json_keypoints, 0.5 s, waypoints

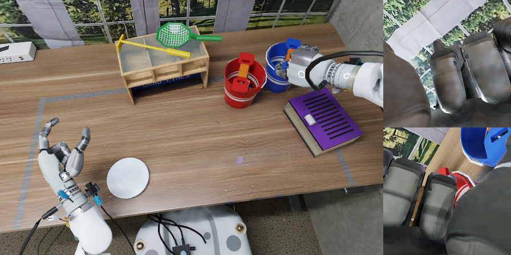R 612 -378 215, 84 -38 -40, -41 -91 0, 69, tips -67 -123 235, -63 -205 236, -23 -143 136, -2 -144 133, 17 -150 125. L 497 266 207, 89 -45 -6, 45 89 -1, 75, tips -88 121 221, -90 210 221, -45 148 126, -24 151 123, -4 157 116. Camera 158 3 772, 46 -6 -89, -15 -99 -1
{"right": {"points": [511.5, -333.1, 262.3, 630.2, -337.6, 214.7, 593.7, -418.7, 214.4], "thumb": [-66.9, -122.6, 234.6], "index": [-62.6, -204.8, 236.0], "middle": [-23.2, -142.5, 136.3], "ring": [-2.2, -144.2, 133.0], "little": [17.5, -150.2, 125.2]}, "left": {"points": [389.6, 319.7, 213.9, 518.0, 308.5, 206.2, 475.2, 223.2, 207.0], "thumb": [-88.0, 121.2, 220.7], "index": [-89.9, 209.9, 221.2], "middle": [-44.9, 148.0, 125.8], "ring": [-24.1, 150.6, 123.1], "little": [-4.4, 156.8, 115.8]}}

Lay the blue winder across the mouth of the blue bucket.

{"right": {"points": [454.3, -307.0, 311.9, 576.2, -303.7, 264.6, 534.0, -399.1, 264.1], "thumb": [-69.6, -115.8, 233.5], "index": [-66.0, -213.4, 234.6]}, "left": {"points": [389.6, 319.6, 213.8, 518.4, 309.3, 206.1, 474.8, 222.3, 206.9], "thumb": [-88.0, 121.5, 220.7], "index": [-89.7, 209.4, 221.3], "middle": [-44.9, 148.0, 125.7]}}
